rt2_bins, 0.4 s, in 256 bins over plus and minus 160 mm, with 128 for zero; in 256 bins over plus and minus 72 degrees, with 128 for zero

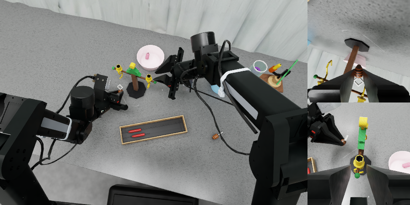R 451 26 168, 10 77 -64, 99 -11 1, 25. L 411 158 80, 73 -40 -55, 26 91 -31, 16. Camera 133 12 743, 36 2 -93, 11 -99 2

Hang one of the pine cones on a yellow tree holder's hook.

0 128 128 128 128 128 128 175 148 137 125 139 102 120 255
